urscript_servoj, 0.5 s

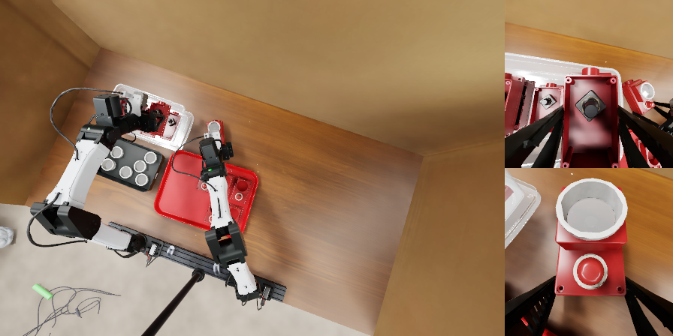R joints 35 139 105 -19 6 5, 502 85 25, 54 28 -80, 46 -89 0, 85. L joints 15 114 95 -36 17 2, 509 323 158, 60 -16 -78, 4 -97 23, 67. Camera 365 -132 944, 10 4 -99, 34 -94 0
servoj([0.6032, 2.4267, 1.8405, -0.3270, 0.0987, 0.0834]) # right
rq_move(23) # right
servoj([0.2623, 1.9816, 1.6518, -0.6311, 0.2969, 0.0361]) # left
rq_move(72) # left

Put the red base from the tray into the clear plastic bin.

servoj([0.6033, 2.4279, 1.8296, -0.3214, 0.1001, 0.0818]) # right
rq_move(27) # right
servoj([0.2665, 2.0134, 1.5253, -0.4900, 0.3556, 0.0488]) # left
rq_move(184) # left
